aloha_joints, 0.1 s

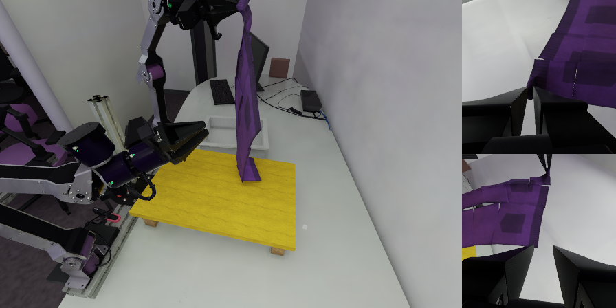R joints 16 59 46 31 -13 -57, 337 -160 455, 84 46 29, 1 -55 83, 35. L joints -29 98 142 -43 -7 111, 375 101 633, 92 -39 3, 16 31 -94, 10. Camera 436 -492 679, -10 76 -64, 99 13 0
[-0.513, 1.703, 2.486, -0.759, -0.121, 1.941, 0.11, 0.280, 1.032, 0.803, 0.543, -0.219, -0.991, 0.39]

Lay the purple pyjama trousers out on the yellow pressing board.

[-0.513, 1.703, 2.486, -0.759, -0.121, 1.941, 0.00, 0.330, 1.207, 0.871, 0.645, -0.153, -0.945, 0.38]
